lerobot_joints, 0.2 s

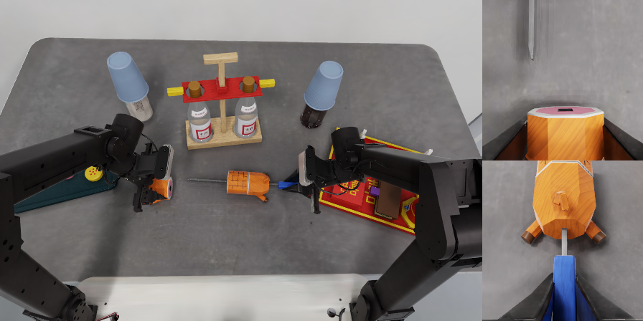R joints 5 102 50 -26 -45 -78, 299 -155 27, 4 71 -70, 100 -6 0, 16. L joints -14 100 58 -39 21 78, 292 159 32, 0 -40 -92, -100 5 -2, 54. Camera -2 -12 747, 46 -3 -89, -1 -100 3
{"right_j1.pos": 4.9, "right_j2.pos": 102.2, "right_j3.pos": 50.2, "right_j4.pos": -26.2, "right_j5.pos": -45.2, "right_j6.pos": -77.7, "right_grip.pos": 17, "left_j1.pos": -14.5, "left_j2.pos": 100.0, "left_j3.pos": 57.8, "left_j4.pos": -39.3, "left_j5.pos": 21.5, "left_j6.pos": 77.6, "left_grip.pos": 58}

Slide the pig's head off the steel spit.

{"right_j1.pos": 4.9, "right_j2.pos": 102.2, "right_j3.pos": 50.3, "right_j4.pos": -26.3, "right_j5.pos": -45.1, "right_j6.pos": -77.7, "right_grip.pos": 0, "left_j1.pos": -13.8, "left_j2.pos": 87.7, "left_j3.pos": 45.6, "left_j4.pos": -42.0, "left_j5.pos": 20.4, "left_j6.pos": 79.0, "left_grip.pos": 14}
